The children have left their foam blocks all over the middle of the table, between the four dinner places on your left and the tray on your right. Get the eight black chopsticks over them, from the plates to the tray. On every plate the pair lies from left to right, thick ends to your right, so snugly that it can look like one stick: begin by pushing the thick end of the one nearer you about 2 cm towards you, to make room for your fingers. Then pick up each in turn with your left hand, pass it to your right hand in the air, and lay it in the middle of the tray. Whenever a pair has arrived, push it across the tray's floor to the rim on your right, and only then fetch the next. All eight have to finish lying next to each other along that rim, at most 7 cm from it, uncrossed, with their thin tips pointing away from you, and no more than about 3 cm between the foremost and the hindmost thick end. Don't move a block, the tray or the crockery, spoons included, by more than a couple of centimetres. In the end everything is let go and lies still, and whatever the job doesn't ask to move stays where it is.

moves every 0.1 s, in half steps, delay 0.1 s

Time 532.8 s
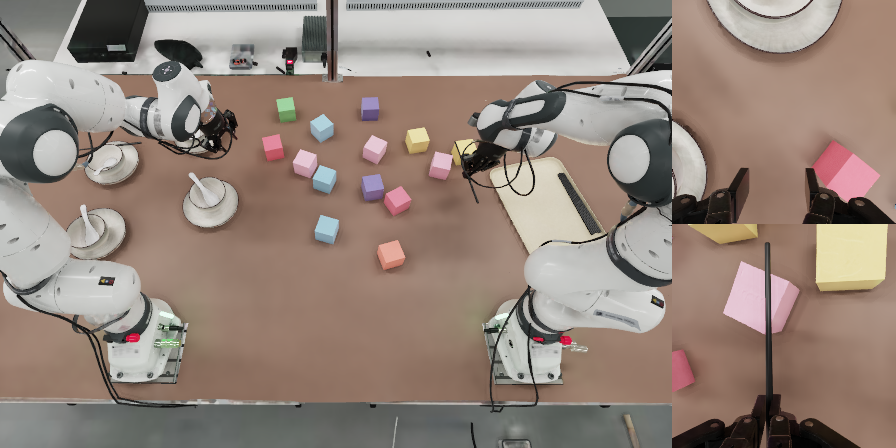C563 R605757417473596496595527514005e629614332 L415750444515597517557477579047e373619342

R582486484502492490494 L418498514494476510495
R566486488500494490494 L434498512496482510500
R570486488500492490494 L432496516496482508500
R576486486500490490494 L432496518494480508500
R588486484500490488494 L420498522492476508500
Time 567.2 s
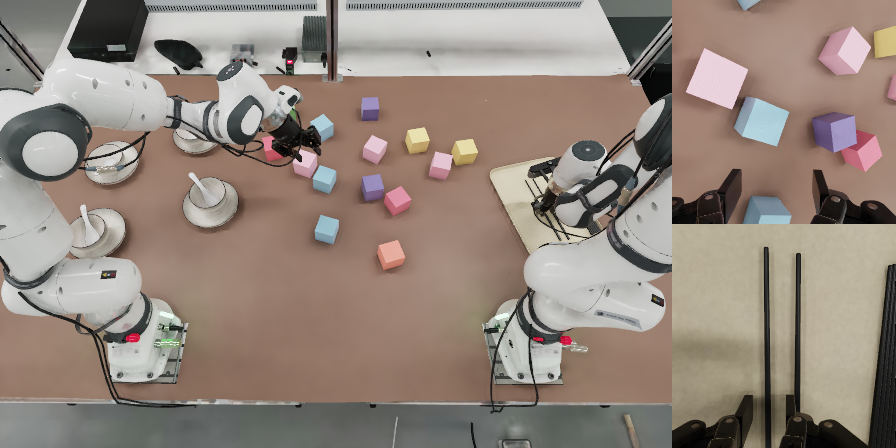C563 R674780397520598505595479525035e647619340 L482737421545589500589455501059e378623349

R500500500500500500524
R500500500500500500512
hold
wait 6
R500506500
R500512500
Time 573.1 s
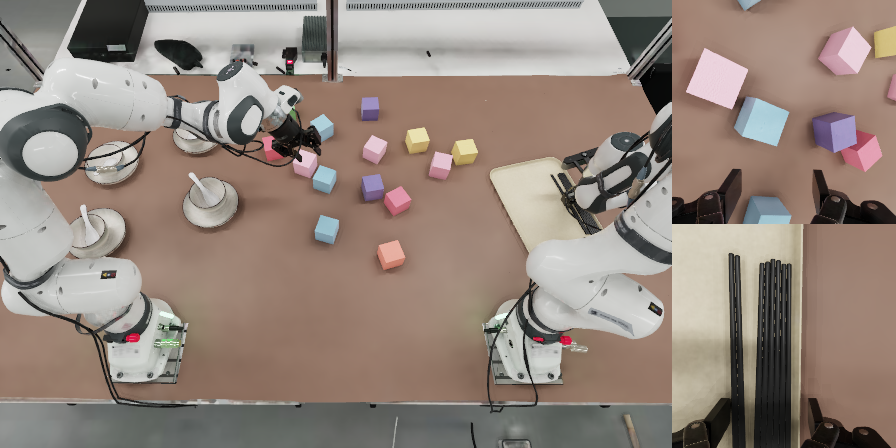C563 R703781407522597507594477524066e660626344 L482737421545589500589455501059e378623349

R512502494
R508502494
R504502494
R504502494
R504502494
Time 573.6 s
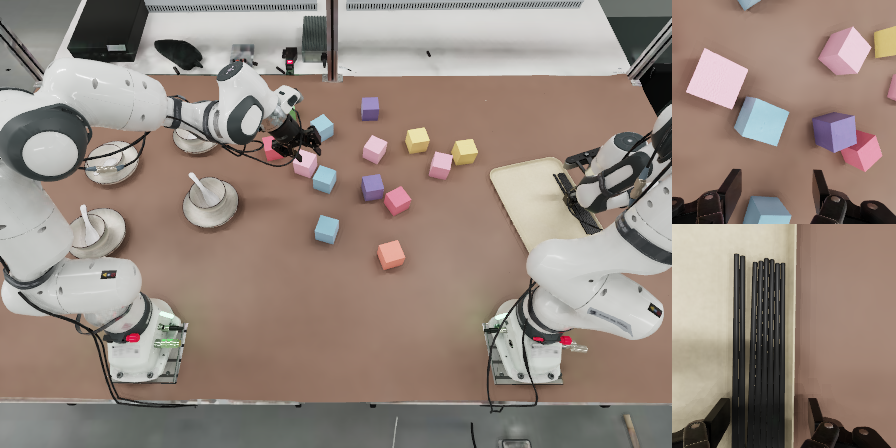C563 R705781407521597507595478524066e661626344 L482737421545589500589455501059e378623349

R504502494
R504502494
R502502494
R500502494
R500500496
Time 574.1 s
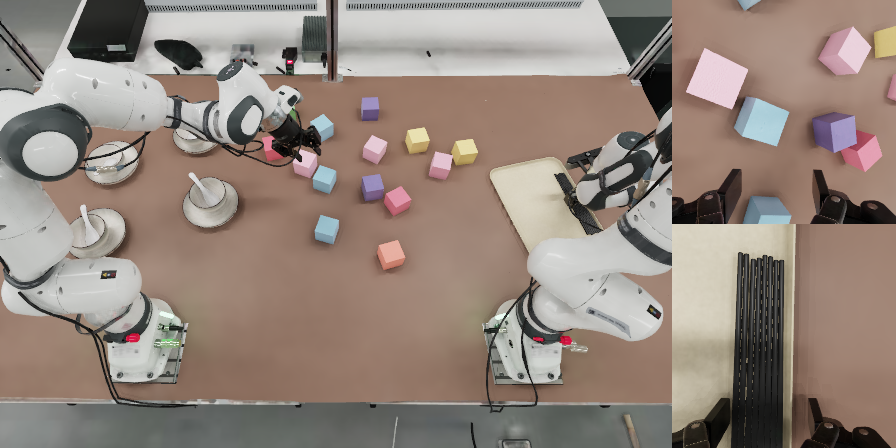C563 R705781407520598506595479525066e662626344 L482737421545589500589455501059e378623349

R498500496
R496488496
R492474494
R488454494
R484434494498500502500
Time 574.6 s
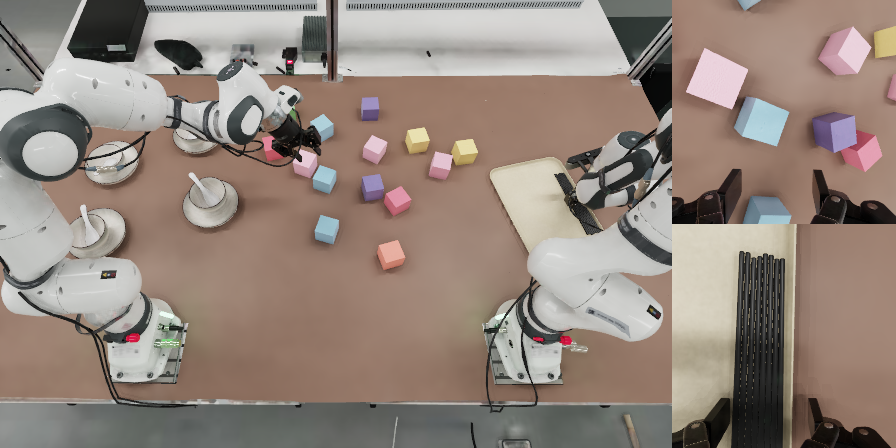C563 R705781406519598505595480525066e661626343 L482737421545589500589455501059e378623349

R476394492498500508500
R470358488496500514500
R468334480496498518500
R476364474498498510500
R476366470496498508500
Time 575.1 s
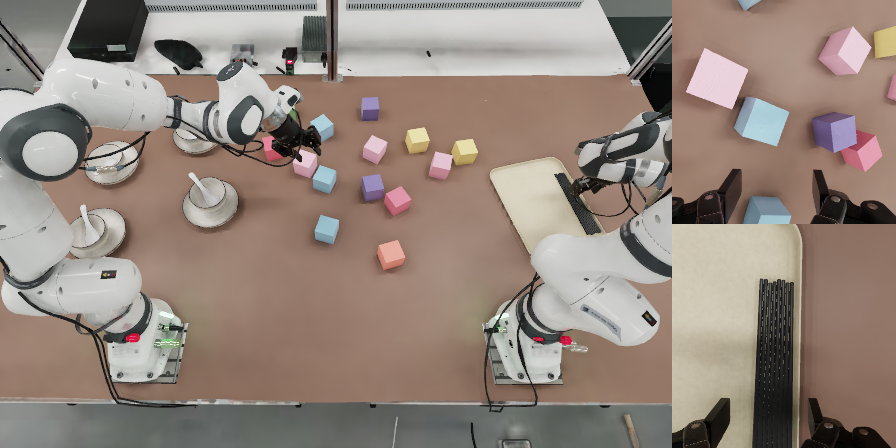C563 R701767408506600502597494525066e657620335 L482737421545589500589455501059e378623349

R478392470496500506500
R478406474496500508500
R490430482
R498450488
R502466492
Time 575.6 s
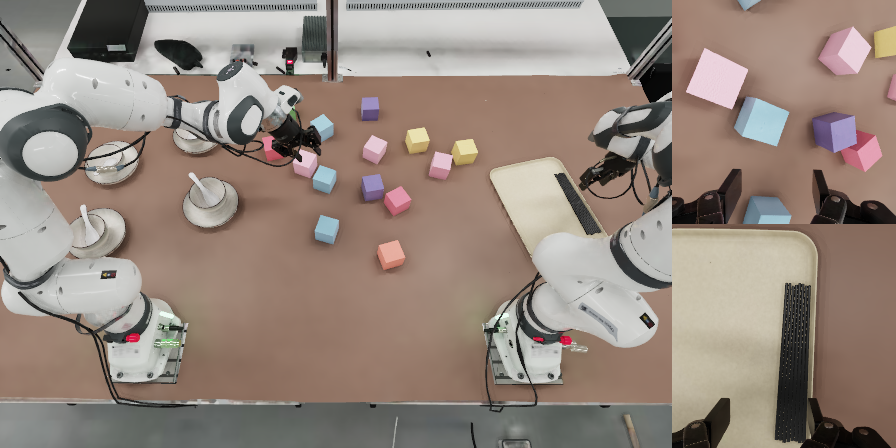C563 R697753405498600499597502526066e646614327 L482737421545589500589455501059e378623349

R504474494
R502476494
R502480494
R500486494
R498496494
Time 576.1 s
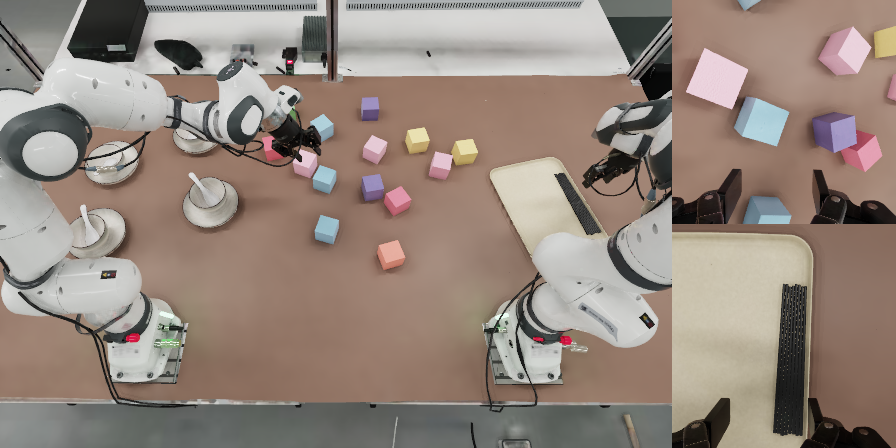C563 R698749405499600500597501525066e643614325 L482737421545589500589455501059e378623349

R496502494
R496506496
R498504500
R500502504
R502502506
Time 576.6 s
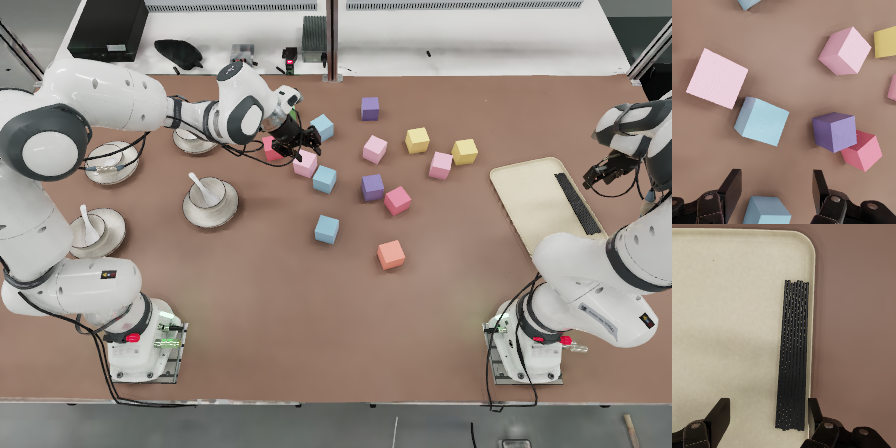C563 R697749404499600499597501525066e642613324 L482737421545589500589455501059e378623349

R502502506
R502502506
R502502504
R502502504
hold
hold
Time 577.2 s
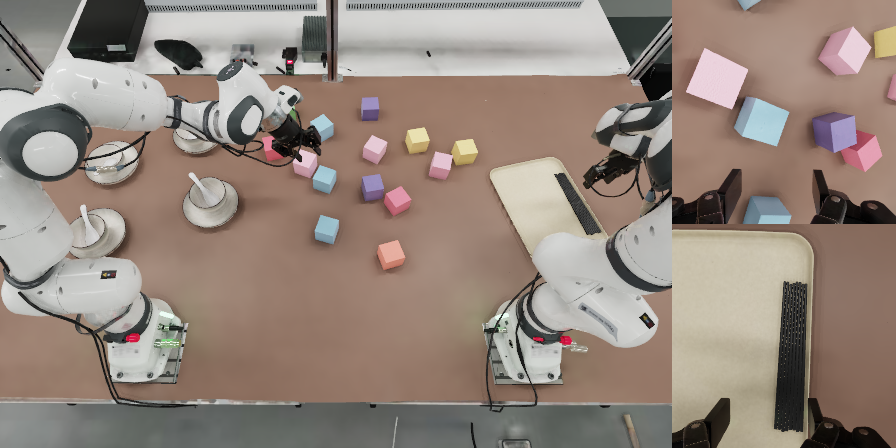C563 R697749404500600500597500525066e642613324 L482737421545589500589455501059e378623349

hold
hold
hold
hold
hold
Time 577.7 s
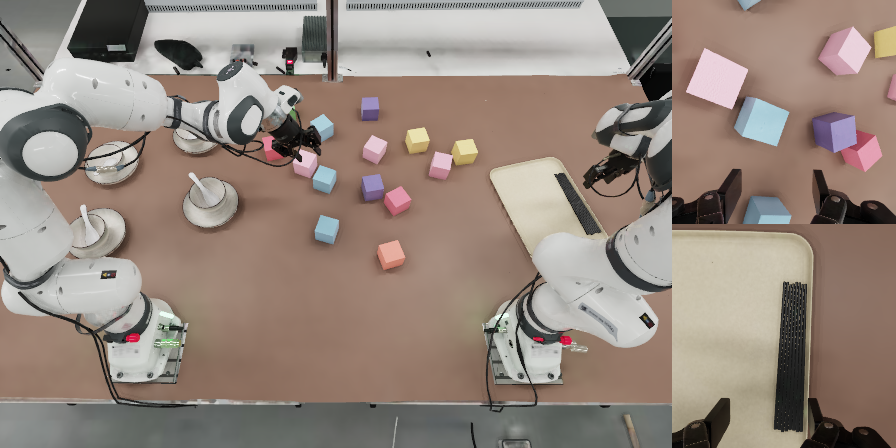C563 R697749404500600500597500525066e642613324 L482737421545589500589455501059e378623349

hold
hold
hold
hold
hold
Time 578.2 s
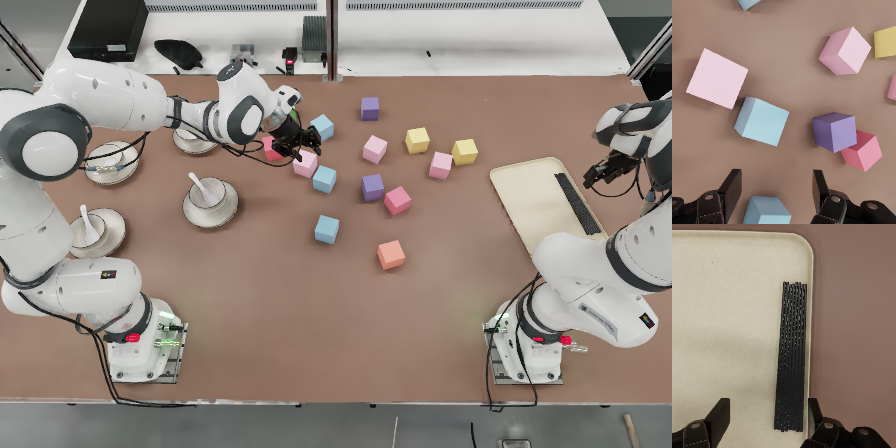C563 R697749404500600500597500525066e642613324 L482737421545589500589455501059e378623349

done
